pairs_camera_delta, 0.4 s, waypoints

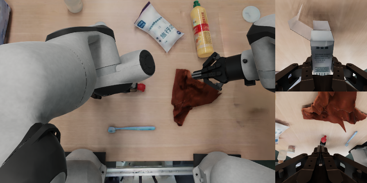R 203 -55 782, -74 13 67, 0 98 -19, 1. L -184 -29 851, -64 14 75, 0 98 -19, 33. Camera 905, -1 -19 -98

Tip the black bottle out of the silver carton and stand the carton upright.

R: position x=+0 y=+0 z=+0 rotation rx=+0.0 ry=-0.1 rz=+0.0 grip=-1 | L: position x=-21 y=+0 z=+3 rotation rx=+0.1 ry=+7.0 rz=-1.0
